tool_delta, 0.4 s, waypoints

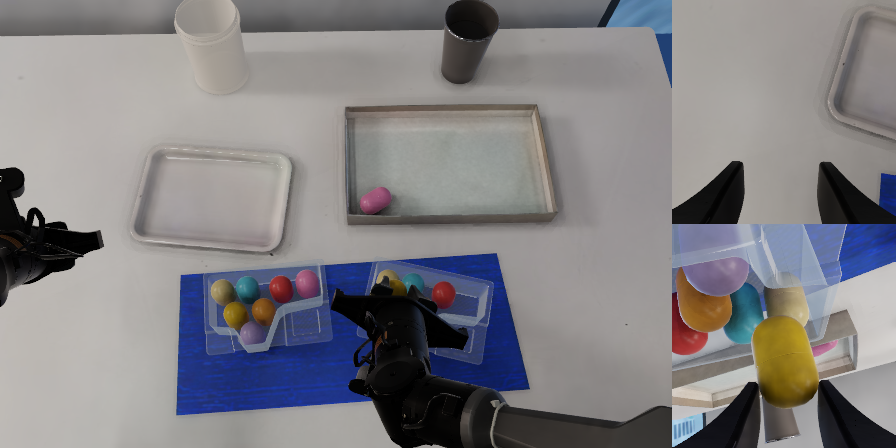R 71 739 246, 5 69 72, -95 -19 25, 30. L -360 668 285, -14 85 51, 98 4 22, 40. Camera 855, -1 91 42, 100 1 0

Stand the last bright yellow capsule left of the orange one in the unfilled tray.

R530492529501500499496 L500500500500500500499
